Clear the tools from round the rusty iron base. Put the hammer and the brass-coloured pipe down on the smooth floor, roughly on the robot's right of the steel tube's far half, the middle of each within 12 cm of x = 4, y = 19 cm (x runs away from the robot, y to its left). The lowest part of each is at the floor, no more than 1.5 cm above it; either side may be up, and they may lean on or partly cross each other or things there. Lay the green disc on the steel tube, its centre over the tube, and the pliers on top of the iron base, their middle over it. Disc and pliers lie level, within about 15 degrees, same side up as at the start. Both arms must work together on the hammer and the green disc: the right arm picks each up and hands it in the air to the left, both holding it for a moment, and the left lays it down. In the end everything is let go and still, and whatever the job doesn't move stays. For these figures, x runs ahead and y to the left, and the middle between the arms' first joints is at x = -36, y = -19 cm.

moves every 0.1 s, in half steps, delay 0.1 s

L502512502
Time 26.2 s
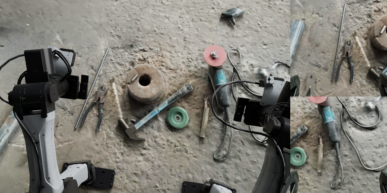C575 R577691298507588546599499486098 L440692318505589545599501487098

L505524505
L510552511500504500494
L515564518504506501494
L515550520508504501500
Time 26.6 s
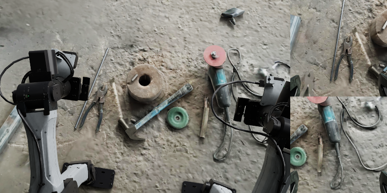C575 R577691298507588546599499486098 L441701318506592539599500485093

L514546526512504502488
L512548533514504502488
L514564532514504502493
L512544531512502500500
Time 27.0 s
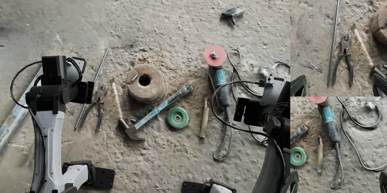C575 R577691298507588546599499486098 L443712319507592538598500482082

L512544533514502500486
L513544537516502500486
L517566534512504500492
L512546529512502500500
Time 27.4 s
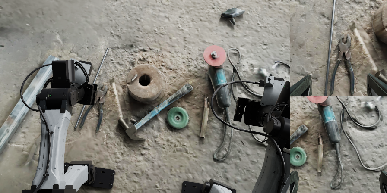C575 R577691298507588546599499486098 L445724320508592538598500479068

L512544533512502500491
L513552537514502500491
L517572534510504501495
L512558529508502501500
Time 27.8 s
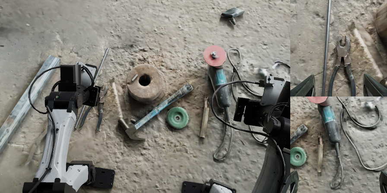C575 R577691298507588546599499486098 L447734322509592539597501476060

L510554533510502501500
L509550535512502500500
L510558531510504501500
L510552527508502501500
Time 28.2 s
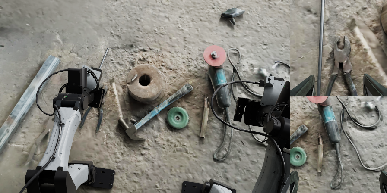C575 R577691298507588546599499486098 L449744324509592539597501475060

L509540525510502501500
L507528525510502501500
L505524522510502499500
L505522520508502499500
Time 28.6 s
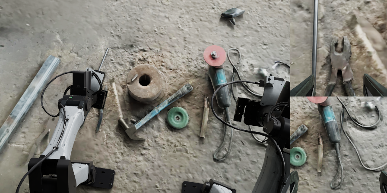C575 R577691298507588546599499486098 L450751326510591540596501474060

L504520516506502499500
L504520514
L504514512
L505516509
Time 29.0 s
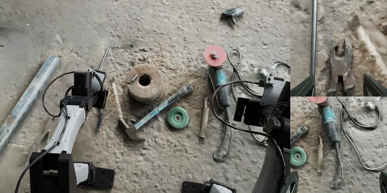C575 R577691298507588546599499486098 L450754326510591541596501474060

L505516507
L505516507
L505512505
L505506507
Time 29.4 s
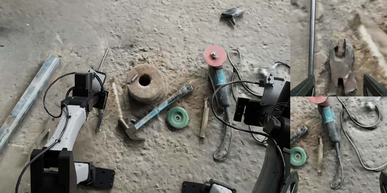C575 R577691298507588546599499486098 L450756327510591541596502474060

L505502507
L505504505
L504504503
L504504503
L504504503
L504504503
L504504503
L504504501
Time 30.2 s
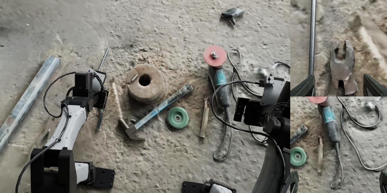C575 R577691298507588546599499486098 L450756327510590542596502474060

L502504502
L502502500
hold
hold
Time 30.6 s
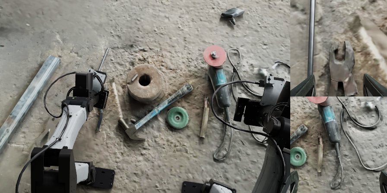C575 R577691298507588546599499486098 L450756327510590542596502473060

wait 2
L502500502
hold
L503506504498500500500
L503510506496500501500
L503518506492500501500
L501516508492500501500
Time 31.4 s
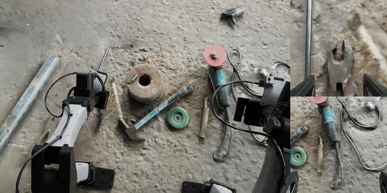C575 R577691298507588546599499486098 L450759327510591539596501473060

L501512510
L500504514498500500500
L500496516
L500498516498498500500
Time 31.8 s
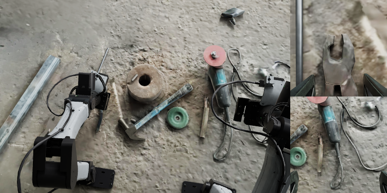C575 R577691298507588546599499486098 L450762326510593535596500473060

L500500516
L500500516498498500500
L500498512
L499498508
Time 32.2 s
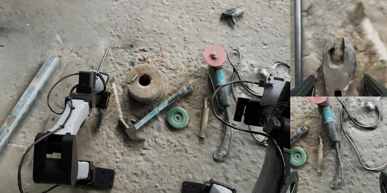C575 R577691298507588546599499486098 L451763327510593534596500472060

L499498504498500500460
L499498504498500500460
L500498502498500500460
L498500500496500501467
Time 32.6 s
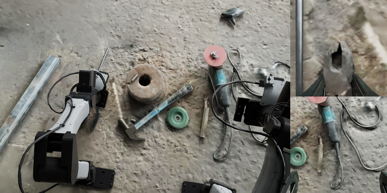C575 R577691298507588546599499486098 L451763328510593535596500473034

L498500500496500501467
L498500500498500500467
R508508497 L500490500
R517516494 L500482500
R535538487 L500458500
R546550482 L502434500
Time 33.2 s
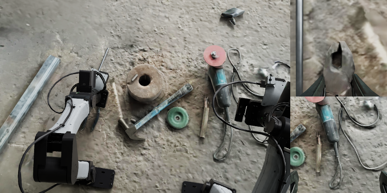C575 R580694297508589544599499484098 L451763328510594534596500473034

R533538488504494499500 L502432502500502500490
R533534491508492499500 L510414511504504499490
R538536495510490499500 L516406514504508499490
R547548488508490499500 L522400513504510499490
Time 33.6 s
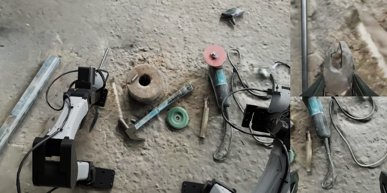C575 R587702294509590543598499482098 L452755328510595531596499471034

R551552487506490499500 L534400514506512499490
R551552491508488499500 L546404512504514499490
R550552493508488499500 L552410511502516500490
R552556493508488499500 L560420514502516500490
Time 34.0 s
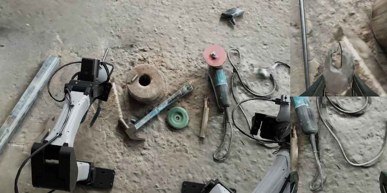C575 R597711289509590543598499480098 L459743331513594532593500463034

R552560495506488499500 L567436517502514500490
R552562495506488501500 L571452517498512500490
R548556496506488501500 L573466518498510500490
R542550496508490499500 L574468524500508500490
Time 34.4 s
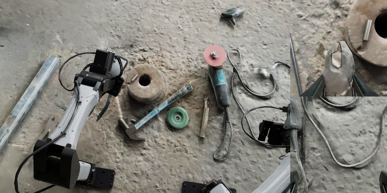C575 R607721286509590543598500481098 L471736333517594530588499453034

R538544497508490499500 L574470526502508500490
R526534500506490501500 L577476530504508499490
R521528503506490501500 L579480532504508499490
R511524505504492503500 L577486532504508501490
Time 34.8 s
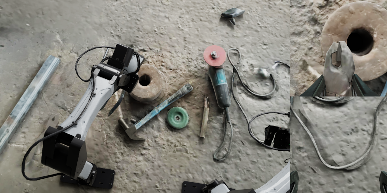C575 R613727285510589544598498482098 L485736336520594527584498445034

R503518504504494503500 L575496534504508499490
R497512504503494506500 L573506533506508499490
R490510503503494506500 L559506530506504499490
R490508503503496506500 L551514531508504499490
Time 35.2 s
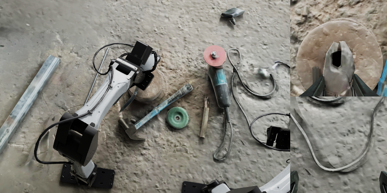C575 R615728285510589545599497484098 L497741338520595523579498439034

R490508503503496506500 L545516534510502497490
R488508504503496508500 L531516534512500496490
R488508502503496508500 L520514530512498496490
R488508502503496508500 L511502525512496496490
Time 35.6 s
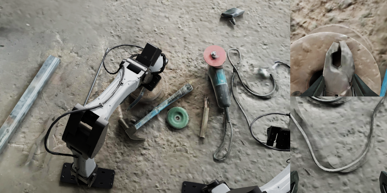C575 R615728285510589545599497484098 L502747340521595523577498436034

R488508502503496508500 L505502520510496497490
R488508502503496508500 L502500514506496499490
R488510502503496508500 L499498510504496499490
R488510502501498508500 L499498508
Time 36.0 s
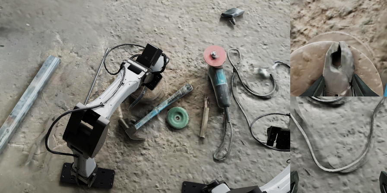C575 R615728285510588546599497484098 L503748341523594525577499436034

R488510502501498508500 L497498508
R488510502501498508500 L497498508502496502522
R488510502501498508500 L497498508502496502522
R488510502501498508500 L497498508502496502520
R488510502501498508500 L497498506
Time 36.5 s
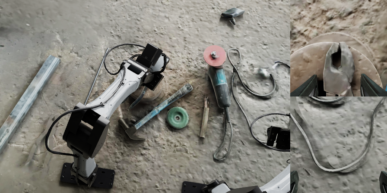C575 R615728285510588546599497484098 L503748342523594526577499436054

R488508502501498506500 L495490505
R490506501501498506500 L494480501
R492504501 L495460493
R494502501 L494438487502496500500
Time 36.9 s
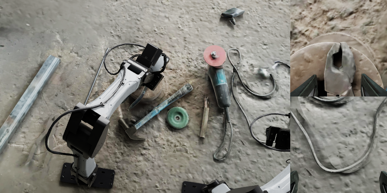C575 R614729285508588546599499485098 L503748341522594526577499437054

R494502501 L510422472502490498500
R496502499 L529410458506486497500
R496502499 L550422449505482495500
R494502499 L559444444503478496500
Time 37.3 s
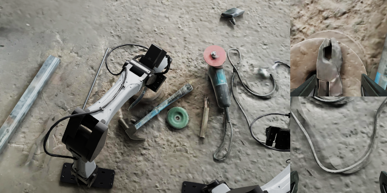C575 R614729285508588546599499485098 L508740336522594527579499438054

R494502499 L556464448502474498500
R496502499 L554478454502470498500
R496502499 L557482460504468497500
R496502499 L559490462504468497500
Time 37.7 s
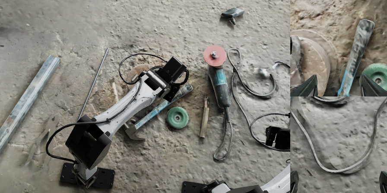C575 R614729285508588546599499485098 L520738326521593528583498444054

R496502499 L541496476502472500500
R496502499 L539506477500472500500
R496502499 L543510474500470502500
R496502499 L554510468502468502500
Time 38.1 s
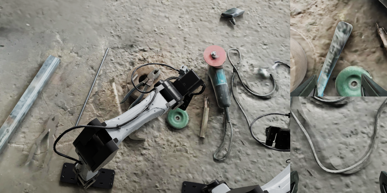C575 R614729285507588546599500485098 L529739320520593530588497453054

R496500499 L545506474502474502500
L543510472502474502500
L541512474502472502500
L551514473504470501500
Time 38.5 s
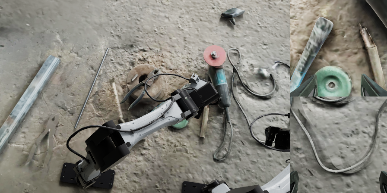C575 R613729285507588546599500485098 L540741313518593532592496460054

L539512477502476502500
L537520473502476502500
L531524478503474504500
L532526484504474503500
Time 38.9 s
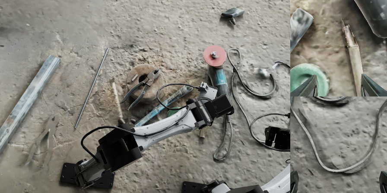C575 R613729285507589546599500485098 L549745307517593533595494468054

L524524487503478504500
L515524488503482506500
L506518497505484505500
L504516501505486505500
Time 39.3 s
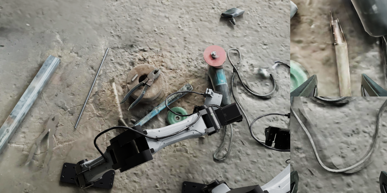C575 R613729285507589546599500485098 L555750303515593534596494474054

L500514502505488505500
L500512502504490503500
L500510502504490503500
L499510506504492503500
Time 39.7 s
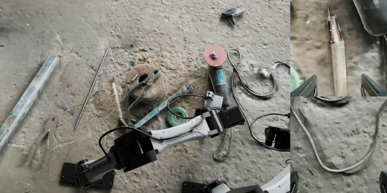C575 R613729285507589546599500485098 L556752302513593534597494478054

L499516508504494503500
L497514508504494503500
L497510508504494503500
L493508509505496505500
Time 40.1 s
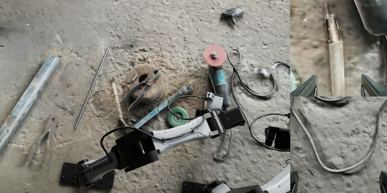C575 R613729285507589546599500485098 L556754302514593534598493479054

L491508507505496505500
L491506507505496505500
L491506507505496505500
L489506508505496507500
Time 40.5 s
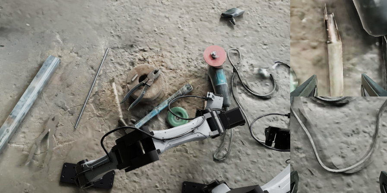C575 R613729285507589546599500485098 L557754302514593534598493479054

L489506508505496507500
L489506508505496507500
L489506506505496507500
L491506505503496508500
L491504505503498506500
L491502505503498506500
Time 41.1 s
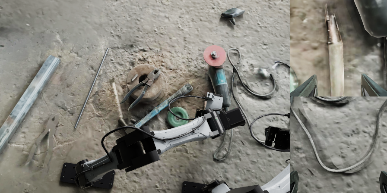C575 R613729285507589546599500485098 L556755303513593535598494480054

L493498505
L493498505
L493498505
L493498505
L493498505
L492498503
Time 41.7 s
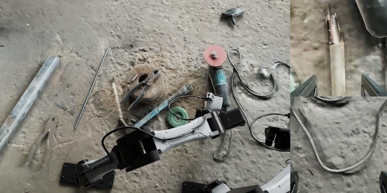C575 R613729285507589546599500485098 L556755303512593536598495480054

L494500503
hold
hold
hold
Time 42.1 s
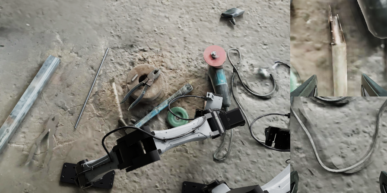C575 R613729285507589546599500485098 L556755303511592537598496480054

L498506500
L500510498498498502500
L499522496
L499528496497496504500
L501524496
L501522496
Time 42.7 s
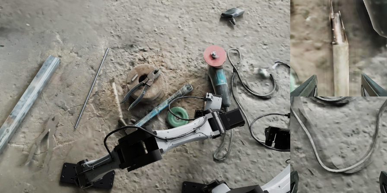C575 R613729285507589546599500485098 L555758303508593536598498482054

L501516496498498502500
L503514496
L503516496498496500500
L501518496
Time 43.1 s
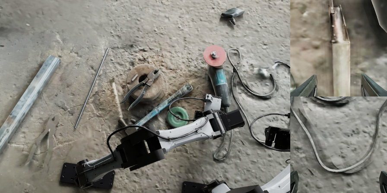C575 R613729285507589546599500485098 L555761302507593535598500482054

L504516497498498500500
L504510497
L504506497
L504502499500498498460
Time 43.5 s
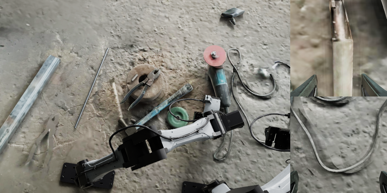C575 R613729285507589546599500485098 L555763302505594535599501483054

L504498499500500498460
L506498499500500498463
L504500497500500500478
L504500499500500500479
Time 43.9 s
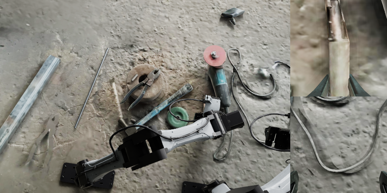C575 R613729285507589546599500485098 L555763302505594535599501484023

L504500499500500498479
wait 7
R490502501502496500500 L502490500
R478504505504492499500 L502480498
R453510510510482499500 L498452500
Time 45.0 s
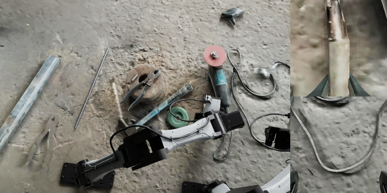C575 R613729285506588546599500486098 L555763302505594535599501484022

R429516514514476498500 L494426503
R412520522518468500500 L479402509
R409516528520464499500 L466386515
R423514529520468499500 L457384514
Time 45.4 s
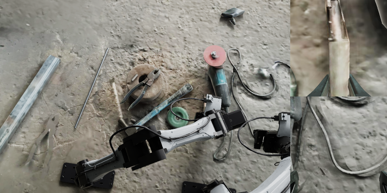C575 R600732286500586552600501499098 L554758302504594534599502484022

R427514528520468499500 L440386522
R427514526520470501500 L427398530
R423516527520468501500 L413412530
R444510522516476502500 L432436521
